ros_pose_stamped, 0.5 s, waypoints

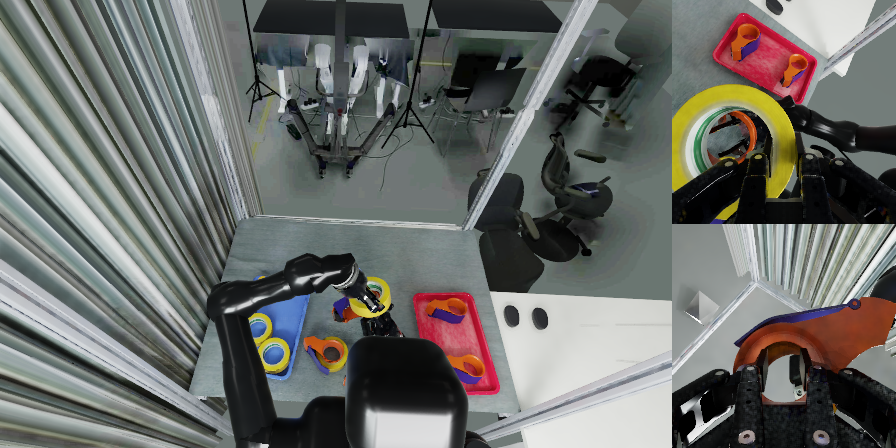R 385 -13 344, 31 54 78, -83 56 -5, 32. L 333 -32 447, -1 -58 -82, -83 -45 33, 23. Camera -67 69 1284, 62 3 -78, 6 -100 2
right_pose: {position: {x: 0.3855, y: -0.0125, z: 0.3437}, orientation: {x: -0.175, y: 0.278, z: 0.437, w: 0.837}}
right_gripper: {position: 0.0320}
left_pose: {position: {x: 0.3331, y: -0.0322, z: 0.4466}, orientation: {x: 0.841, y: -0.449, z: 0.136, w: 0.270}}
left_gripper: {position: 0.0226}

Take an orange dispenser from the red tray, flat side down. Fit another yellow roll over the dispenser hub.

right_pose: {position: {x: 0.3856, y: -0.0124, z: 0.3432}, orientation: {x: -0.179, y: 0.276, z: 0.438, w: 0.836}}
right_gripper: {position: 0.0724}
left_pose: {position: {x: 0.3627, y: -0.0242, z: 0.4306}, orientation: {x: 0.842, y: -0.448, z: 0.134, w: 0.270}}
left_gripper: {position: 0.0000}
